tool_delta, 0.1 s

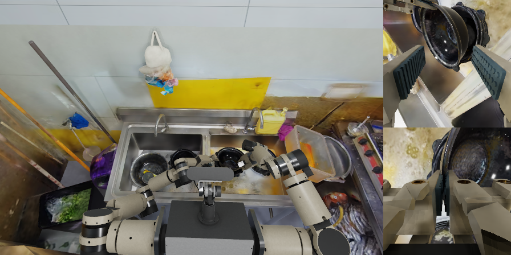R 293 1292 560, -22 97 12, -35 -19 92, 2. L 123 1193 550, 61 72 33, -64 69 -34, 50. Camera 1269, -1 83 56, 100 1 0

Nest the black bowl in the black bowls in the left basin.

R513505489489505504498 L500500500500500500501
